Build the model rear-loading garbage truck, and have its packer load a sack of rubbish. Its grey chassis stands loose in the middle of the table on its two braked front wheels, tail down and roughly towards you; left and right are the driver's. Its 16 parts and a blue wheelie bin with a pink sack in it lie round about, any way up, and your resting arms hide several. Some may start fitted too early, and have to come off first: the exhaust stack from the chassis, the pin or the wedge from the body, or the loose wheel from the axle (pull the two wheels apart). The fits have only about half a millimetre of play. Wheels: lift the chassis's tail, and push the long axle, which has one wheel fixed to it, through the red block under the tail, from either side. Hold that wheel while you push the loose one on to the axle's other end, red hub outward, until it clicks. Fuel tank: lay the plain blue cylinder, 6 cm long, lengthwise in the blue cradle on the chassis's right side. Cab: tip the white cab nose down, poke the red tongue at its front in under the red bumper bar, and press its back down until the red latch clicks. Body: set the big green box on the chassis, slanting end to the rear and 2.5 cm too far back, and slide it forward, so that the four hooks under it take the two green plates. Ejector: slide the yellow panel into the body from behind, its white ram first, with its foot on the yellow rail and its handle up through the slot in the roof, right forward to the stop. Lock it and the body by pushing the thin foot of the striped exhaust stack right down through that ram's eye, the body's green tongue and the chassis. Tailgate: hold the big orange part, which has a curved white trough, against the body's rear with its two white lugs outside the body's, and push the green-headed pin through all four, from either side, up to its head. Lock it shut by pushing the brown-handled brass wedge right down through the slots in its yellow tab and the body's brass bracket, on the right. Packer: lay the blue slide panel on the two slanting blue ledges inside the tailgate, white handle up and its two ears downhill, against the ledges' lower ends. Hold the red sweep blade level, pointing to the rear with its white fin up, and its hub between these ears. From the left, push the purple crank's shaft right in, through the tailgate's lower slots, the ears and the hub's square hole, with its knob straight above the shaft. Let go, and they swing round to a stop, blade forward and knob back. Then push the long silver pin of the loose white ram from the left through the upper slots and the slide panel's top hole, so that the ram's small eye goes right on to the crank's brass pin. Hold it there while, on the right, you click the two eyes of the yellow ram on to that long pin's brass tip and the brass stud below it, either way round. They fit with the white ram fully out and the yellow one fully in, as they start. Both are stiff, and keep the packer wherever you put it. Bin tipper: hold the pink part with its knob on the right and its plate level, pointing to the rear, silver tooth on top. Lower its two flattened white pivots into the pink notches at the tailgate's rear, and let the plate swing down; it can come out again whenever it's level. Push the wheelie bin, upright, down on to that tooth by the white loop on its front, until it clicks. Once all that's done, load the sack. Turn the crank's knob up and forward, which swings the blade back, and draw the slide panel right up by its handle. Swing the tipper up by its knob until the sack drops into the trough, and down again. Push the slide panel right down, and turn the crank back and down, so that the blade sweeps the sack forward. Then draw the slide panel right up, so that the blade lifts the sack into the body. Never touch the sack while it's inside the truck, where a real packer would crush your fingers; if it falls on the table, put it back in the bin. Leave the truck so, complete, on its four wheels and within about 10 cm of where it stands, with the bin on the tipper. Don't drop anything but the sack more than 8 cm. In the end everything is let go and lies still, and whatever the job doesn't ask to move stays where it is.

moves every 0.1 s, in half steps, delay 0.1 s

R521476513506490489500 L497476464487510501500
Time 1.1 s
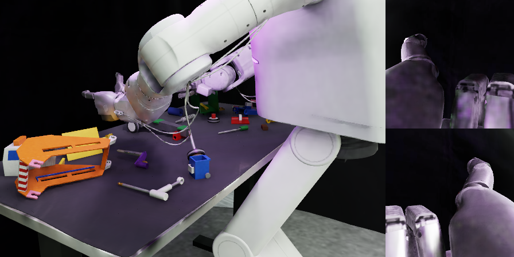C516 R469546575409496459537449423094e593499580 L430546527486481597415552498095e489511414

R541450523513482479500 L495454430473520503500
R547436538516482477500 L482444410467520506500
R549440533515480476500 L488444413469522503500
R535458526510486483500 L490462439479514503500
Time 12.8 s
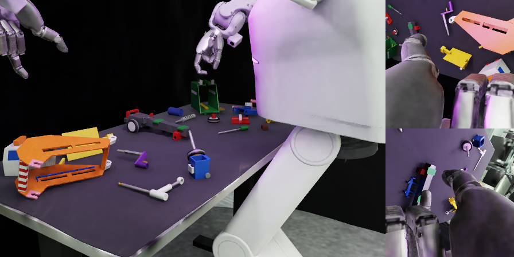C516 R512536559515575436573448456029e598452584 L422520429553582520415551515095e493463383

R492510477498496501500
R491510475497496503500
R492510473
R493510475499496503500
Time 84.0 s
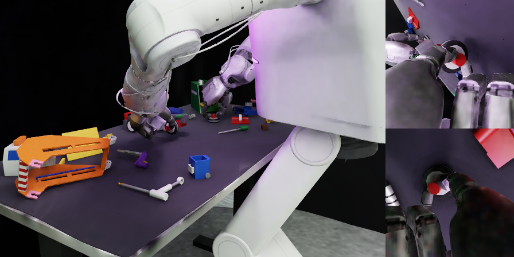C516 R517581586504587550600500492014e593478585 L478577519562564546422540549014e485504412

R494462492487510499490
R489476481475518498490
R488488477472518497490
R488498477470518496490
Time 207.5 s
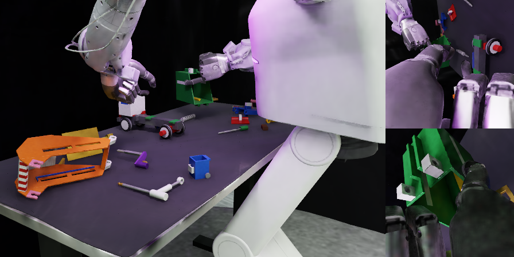C516 R502545593450526583586500551082e624521567 L467543498577544546438567541021e482471400

R490494474500494500490
R490494474501494502490
R493496479501494502490
R491496480500494500490e496492511
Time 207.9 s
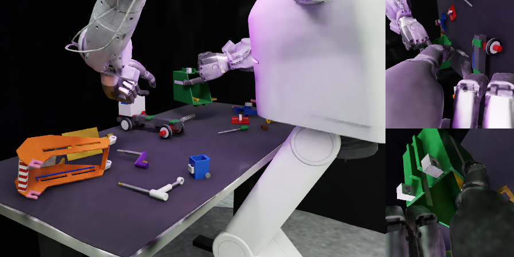C516 R500544588447525581584500555082e623521567 L467543498577544546438567541021e482471400

R491496475500494500490e494490511
R491494475501494502490
R490496474500494500490
R490494474500494500490
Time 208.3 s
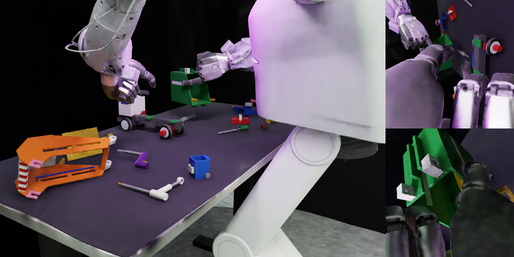C516 R498544583443526578581500559082e623520568 L467543498577544546438567541021e482471400

R490494474500494500490
R490496474500494500490
R490496478
R492498477501494502490
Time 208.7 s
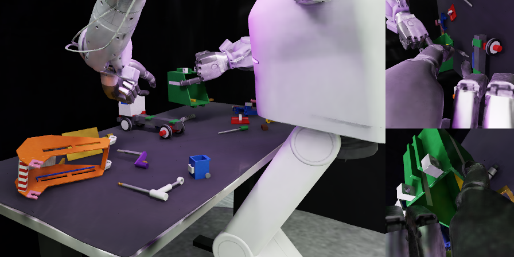C516 R496543577440526576579500562082e621521568 L467543498577544546438567541021e482471400

R491496475501494502490e493492510
R490498474500494500490e490490511
R489494476500494500490
R490496474500494500490
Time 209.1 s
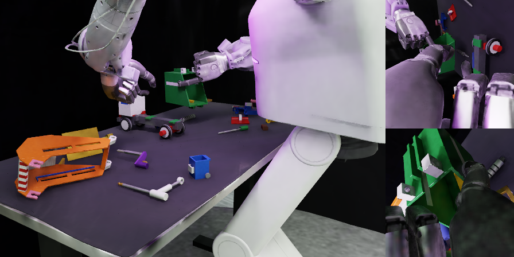C516 R494543572437526573576500565082e619521568 L467543498577544546438567541021e482471400

R490498472501494502490
R490498474501494502490
R493496479500494500490
R492496477500494500490
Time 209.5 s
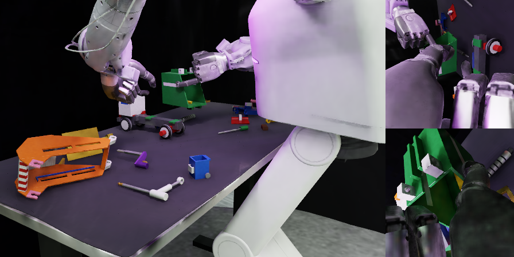C516 R493542567434526571573500568082e618521568 L467543498577544546438567541021e482471400

R490498474500494500490e488494507
R490500474500494500490e488492507
R491498475501494502490
R490498474501494502490
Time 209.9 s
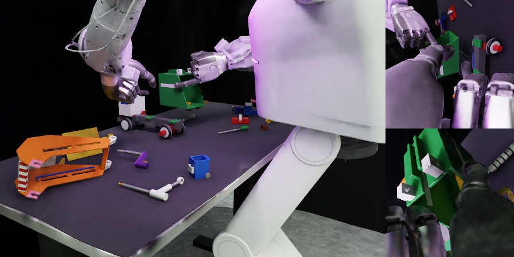C516 R491543561431526568570500571082e616521569 L467543498577544546438567541021e482471400

R490496472500494500490
R490498472500494500490
R493498479
R493500479500494500490e490492507
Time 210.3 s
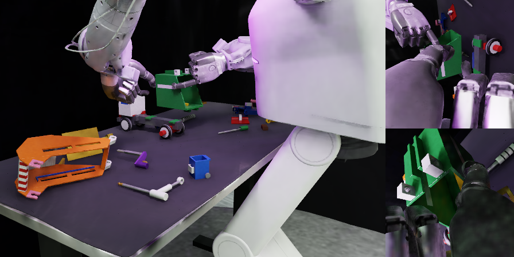C516 R489542556429526565567500574082e614522568 L467543498577544546438567541021e482471400

R491500475500494500490e486492508
R489498476501494502490
R490500474501494502490
R490500474500494500490
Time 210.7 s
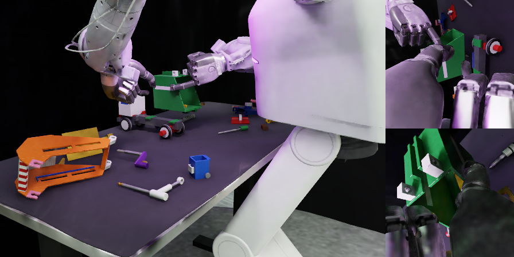C516 R488543550425525562564500577082e611522568 L467543498577544546438567541021e482471400

R490500474500494500490
R490500474501494502490
R492500477500494500490e487494506
R492500482e486492508
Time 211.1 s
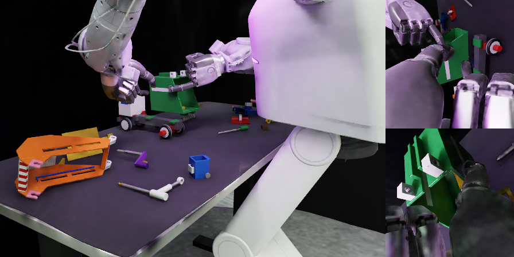C516 R486543545423526558560500580082e609522568 L467543498577544546438567541021e482471400

R492500486501496502490
R494500481
R495500483500496500490
R494500485
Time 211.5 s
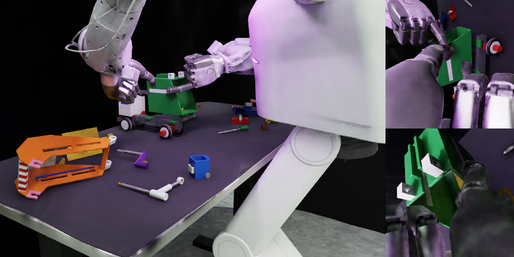C516 R485544541421526556558500581082e607522568 L467543498577544546438567541021e482471400

R494502487500496500490
R495502489
R496500491e492492508
R498500490e491490509
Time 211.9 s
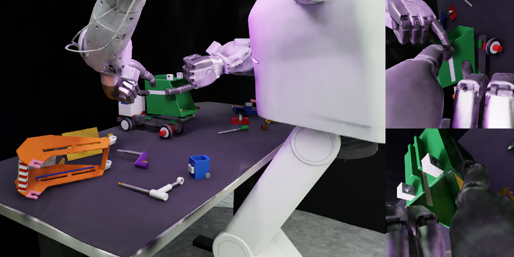C516 R484544539420526555557500582082e606522568 L467543498577544546438567541021e482471400

R497498493501498502490
R497500493
R497500493
R497498493500498500490
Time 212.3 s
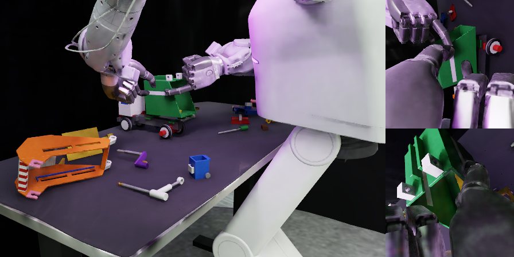C516 R483544537420525554556500583082e604521568 L467543498577544546438567541021e482471400

R498498495
R497500493
R497502493500498500490
R497500493e492490508
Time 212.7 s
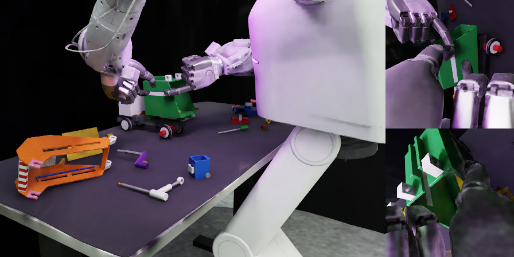C516 R483545536419526553555500583082e603521568 L467543498577544546438567541021e482471400

R497500493501498502490e493488510
R496498495
R498500495500498500490
R498498496
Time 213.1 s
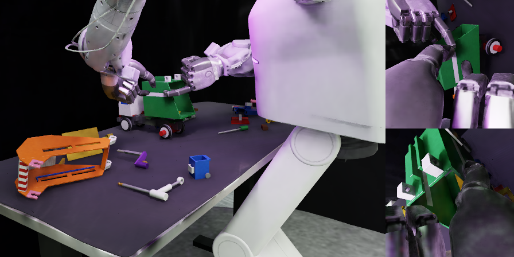C516 R482545535419525552554500584082e602520569 L467543498577544546438567541021e482471400

hold
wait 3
R499504498501500502490
R500506500
R500506500502500504490
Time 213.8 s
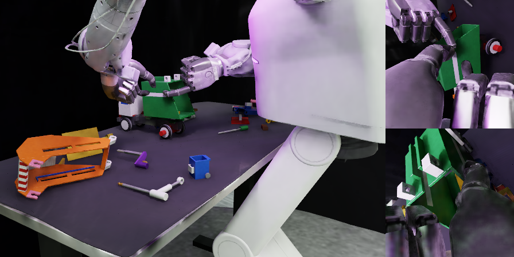C516 R482545534418525552554500584082e602520569 L467543498577544546438567541021e482471400

R500506500
R503508501502500504490
R501504502
R501506502
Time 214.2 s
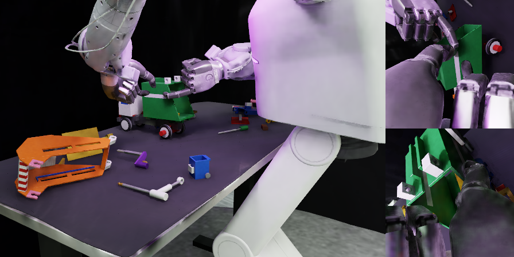C516 R482546534417522552553501585082e603521568 L467543498577544546438567541021e482471400

R500508500501500502490
R500508500
R500506500502500504490
R500504500
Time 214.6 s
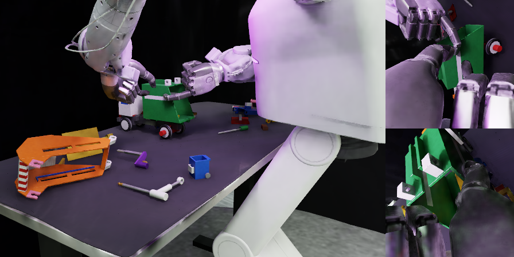C516 R482548534417520552553501585082e603521568 L467543498577544546438567541021e482471400

R502504499
R500506500
R500504500
R500504500
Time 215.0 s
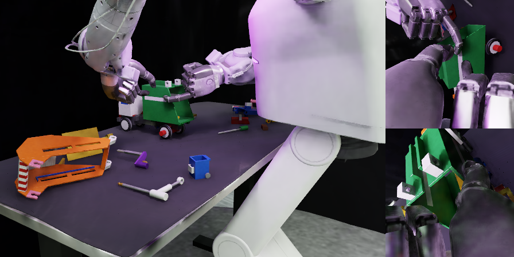C516 R482549534417520552553501585082e603522568 L467543498577544546438567541021e482471400

R500506500
hold
hold
R500500500
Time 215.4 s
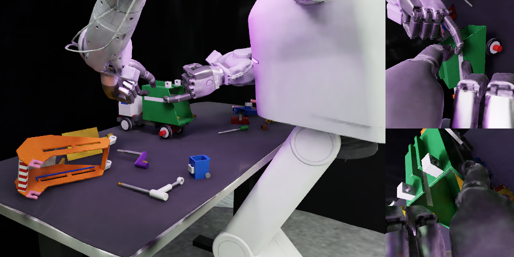C516 R482549534417520552553501585082e603522568 L467543498577544546438567541021e482471400

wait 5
R499500503
R495500504
R493500505
R495500504
R495500504
R493500505
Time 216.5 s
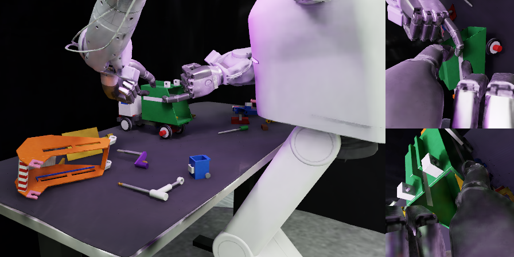C516 R481549535417520552553501585082e603522568 L467543498577544546438567541021e482471400

R493500505
R495500504
R500500500
R500500500
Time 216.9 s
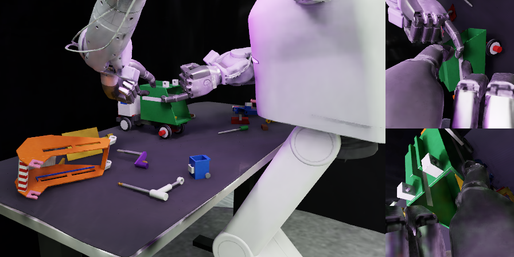C516 R480549536417520552553501585082e602522568 L467543498577544546438567541021e482471400

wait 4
R497498503
R495500504
R493500505
R495500504
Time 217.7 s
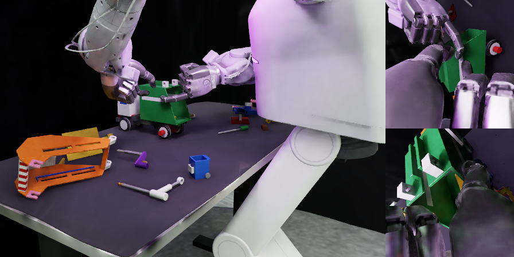C516 R480549536417520552553501585082e602522568 L467543498577544546438567541021e482471400

R495500504
R493500505
R500500500
R500500500
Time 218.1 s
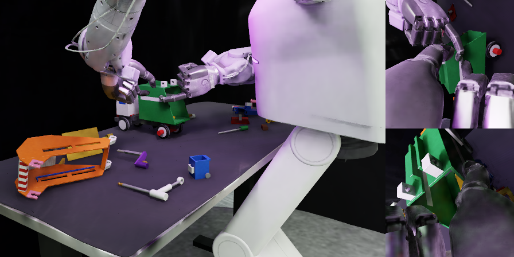C516 R479549536417520552553501585082e601522568 L467543498577544546438567541021e482471400

hold
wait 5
R496500502
R495500502
R500500500
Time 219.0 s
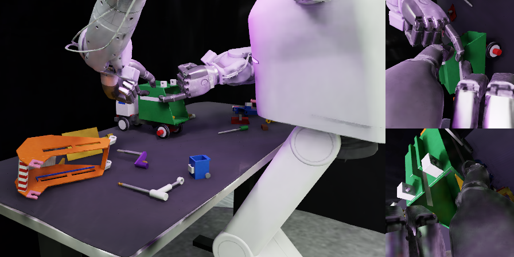C516 R478549537417520552553501585082e601522568 L467543498577544546438567541021e482471400

R500500500
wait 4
R502498499
R498498501
R495500502
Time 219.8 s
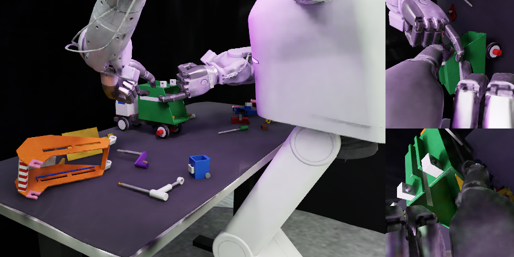C516 R478549537417520552553501585082e600522568 L467543498577544546438567541021e482471400

R493500503
R495498504
R495498504
R500500500
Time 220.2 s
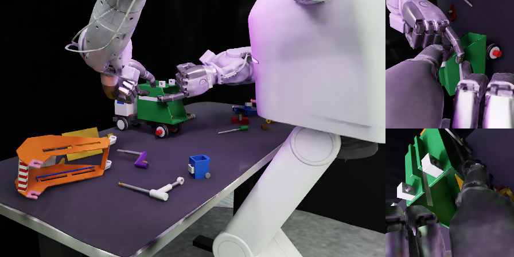C516 R477549537417520552553501585082e600522567 L467543498577544546438567541021e482471400

R500500500
hold
hold
R496500502
R495500502
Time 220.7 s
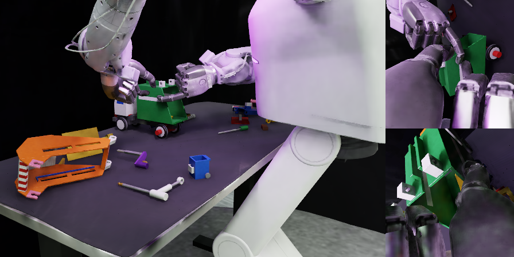C516 R477549538417520552553501585082e600522567 L467543498577544546438567541021e482471400

R495500504
R497500503
R495500502
R493500503
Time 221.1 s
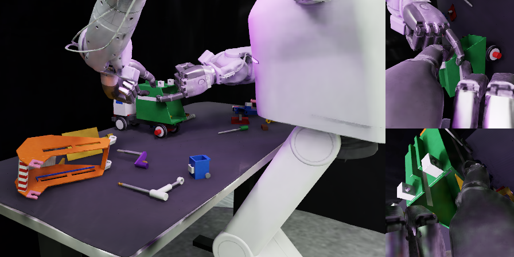C516 R476549538417520552553501585082e599522567 L467543498577544546438567541021e482471400

R500500500
R500500500
hold
hold
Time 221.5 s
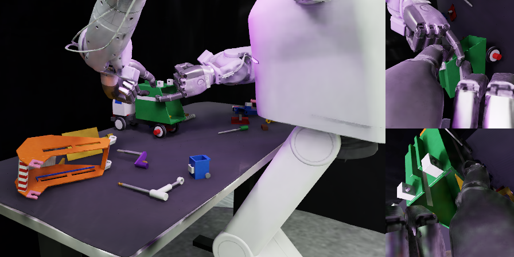C516 R476549538417520552553501585082e599522567 L467543498577544546438567541021e482471400

hold
R496500502
R495500502
R496500502
R495500504
R493500505
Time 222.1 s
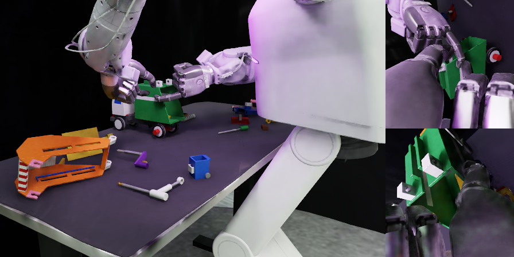C516 R475549539417520552553501585082e598522567 L467543498577544546438567541021e482471400

R500500500
R500500500
hold
hold
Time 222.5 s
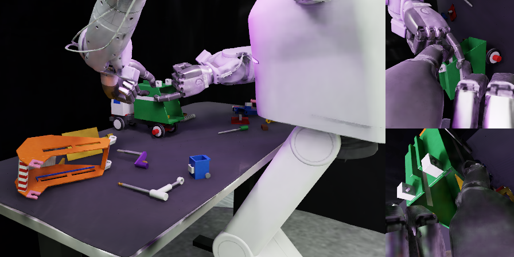C516 R474549539417520552553501585082e598521567 L467543498577544546438567541021e482471400

R502500499
R505500498
R507500497
R507500495
R505500496
R505500498
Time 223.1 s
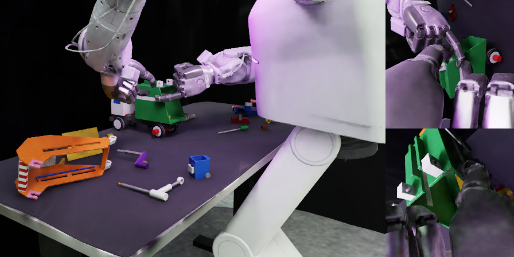C516 R475549538417520552553501585082e599522567 L467543498577544546438567541021e482471400

R504500498
hold
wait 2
R502496499
R502494499
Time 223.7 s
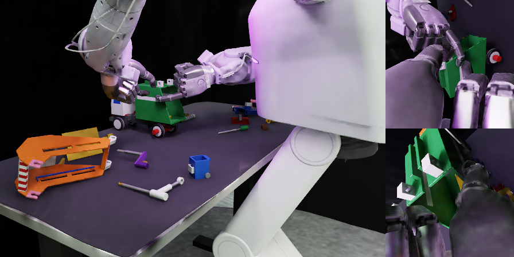C516 R476549538417520552553501585082e599522567 L467543498577544546438567541021e482471400

R500492500
R498492501
R498496501
hold
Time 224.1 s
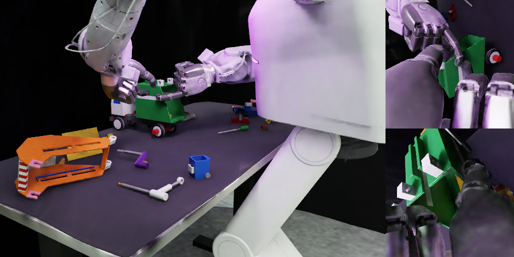C516 R476548538417520552553501585082e599521568 L467543498577544546438567541021e482471400

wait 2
R499502503500498500490
R499504503500494500490
hold
R500502500
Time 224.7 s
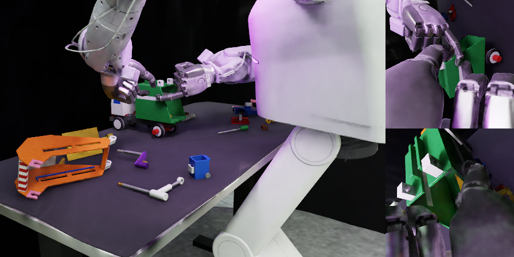C516 R476549538416520550551501586082e599521568 L467543498577544546438567541021e482471400

R500504500
R500506500
R499506498
hold
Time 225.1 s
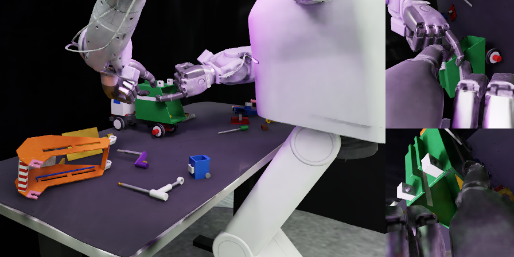C516 R476549539416520550551501586082e599521568 L467543498577544546438567541021e482471400

hold
R500500500
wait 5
R498502501
R495502504
R493500505
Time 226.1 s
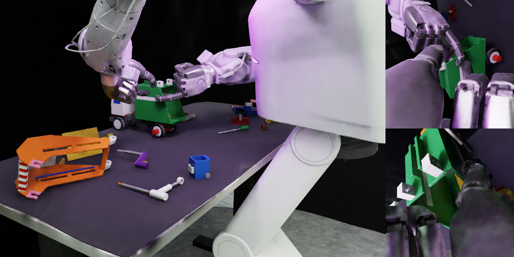C516 R475549539415520550551501586082e599521568 L467543498577544546438567541021e482471400

R493500505
R495500504
R493500505
R500500500
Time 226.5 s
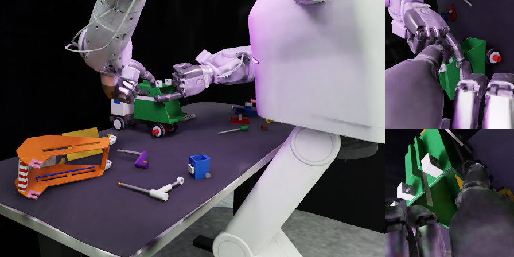C516 R474549539415520550551501586082e598521568 L467543498577544546438567541021e482471400

R500500500
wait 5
R500498500
R498498501
R495500504
R493500505
